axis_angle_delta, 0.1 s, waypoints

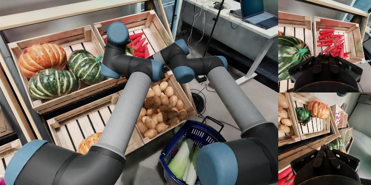R 565 242 900, -11 83 -55, -62 37 69, 1. L 686 313 989, 74 19 -65, 41 -89 20, 16. Camera -70 142 1459, 69 6 -73, 8 -100 0

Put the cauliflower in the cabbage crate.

right position: -2.6 0.2 -0.2; rotation: -0.05 -0.61 0.79 4.0; gripper: 0.0
left position: -3.2 0.6 -1.4; rotation: -0.23 0.96 0.16 0.4
